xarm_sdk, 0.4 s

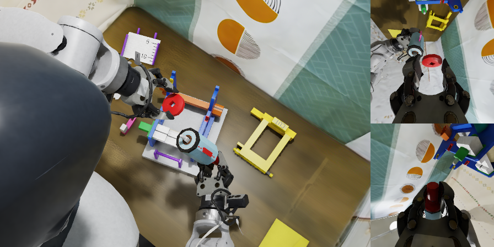R 350 -136 203, 87 47 -15, -48 72 -51, 26. L 348 -6 379, 30 -56 -77, 94 30 15, 47. Camera 113 -203 1105, 28 19 -94, 55 -83 0
right.set_servo_cartesian([350.2, -135.7, 203.0, -107.0, 58.1, -76.3])
right.set_gripper_position(183)
left.set_servo_cartesian([347.8, -5.7, 378.9, 168.9, 38.0, 100.4])
left.set_gripper_position(334)

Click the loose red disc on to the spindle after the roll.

right.set_servo_cartesian([350.2, -135.7, 202.8, -107.0, 58.1, -76.4])
right.set_gripper_position(0)
left.set_servo_cartesian([321.8, -33.4, 382.5, 170.7, 41.4, 100.7])
left.set_gripper_position(24)
